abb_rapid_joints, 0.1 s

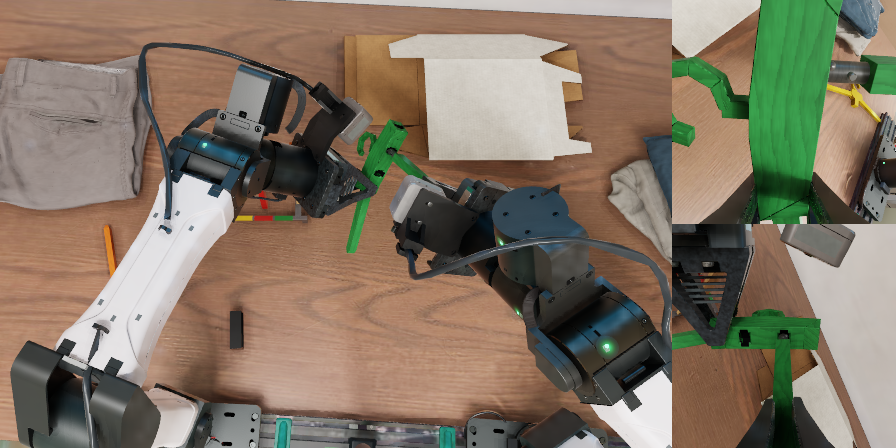R joints 37 62 64 -33 2 -44, 279 -51 326, 72 47 -51, 69 -38 62, 10. L joints -18 89 76 -46 47 8, 309 23 245, 10 -79 -60, -66 -50 55, 21. Camera 48 39 921, 29 2 -96, 6 -100 0
T_ROB_R: MoveAbsJ [37.0,61.6,63.5,-32.7,1.9,-44.4], vmax, fine, tool0;
T_ROB_R: g_MoveTo 10.0;
T_ROB_L: MoveAbsJ [-18.1,89.4,75.5,-46.4,47.2,8.2], vmax, fine, tool0;
T_ROB_L: g_MoveTo 21.4;

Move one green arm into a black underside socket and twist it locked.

T_ROB_R: MoveAbsJ [36.6,62.8,63.2,-31.2,1.6,-44.6], vmax, fine, tool0;
T_ROB_R: g_MoveTo 0.0;
T_ROB_L: MoveAbsJ [-18.2,89.5,75.5,-46.5,47.1,8.3], vmax, fine, tool0;
T_ROB_L: g_MoveTo 6.5;
